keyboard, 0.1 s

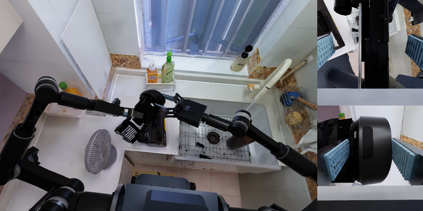R 17 680 372, -85 21 48, 50 9 86, 54. L -88 690 298, 75 66 8, 64 -70 -32, 84. Camera 1082, 1 89 45, 100 -1 0

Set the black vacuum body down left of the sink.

R> x42 L> a1
